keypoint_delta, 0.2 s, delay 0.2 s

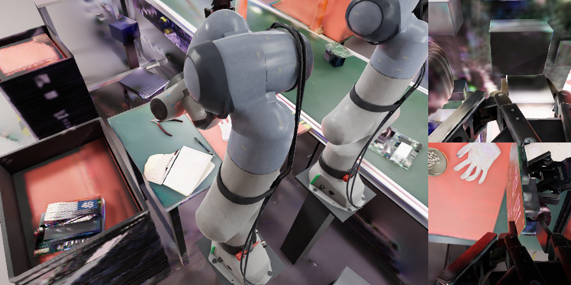R 8 512 943, -17 97 -19, -64 -26 -73, 30. L -16 716 875, 43 44 79, 42 68 -61, 44. Camera 940, 0 76 65, 100 0 0

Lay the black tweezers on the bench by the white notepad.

R525534471507502516512505499 L451496494481494509522548462
